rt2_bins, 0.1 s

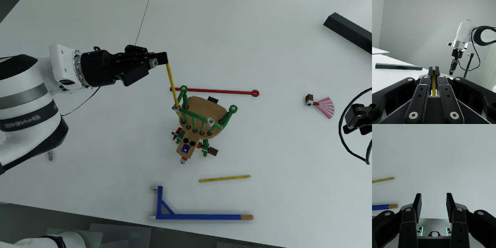R 409 -383 311, 0 0 -100, 5 -100 0, 38. L 454 102 428, 26 -96 11, -94 -22 26, 7. Camera 140 8 756, 45 5 -89, 14 -99 1

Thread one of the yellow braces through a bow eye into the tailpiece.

0 128 128 128 128 128 128 142 127 128 126 128 128 128 254
